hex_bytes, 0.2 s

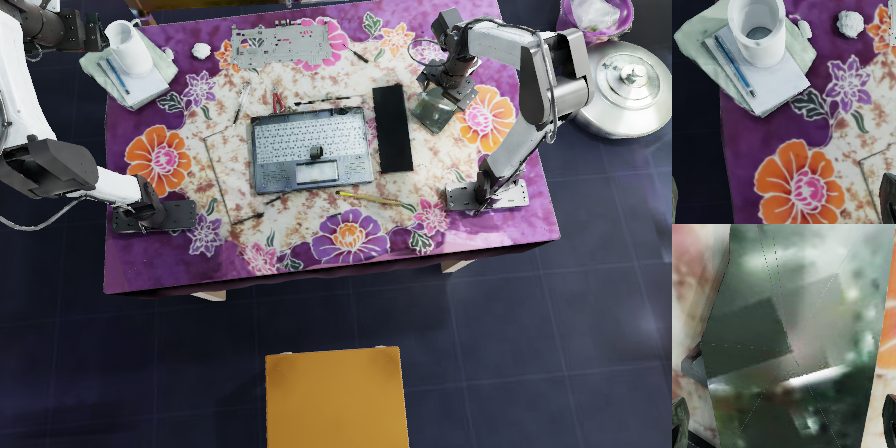R 272 943 596, -1 100 3, 78 3 -62, 97. L -503 676 553, -2 90 44, 100 0 3, 98. Camera 987, 0 96 26, 100 0 0

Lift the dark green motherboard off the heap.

8037FD84980281A812013800800800800800800000
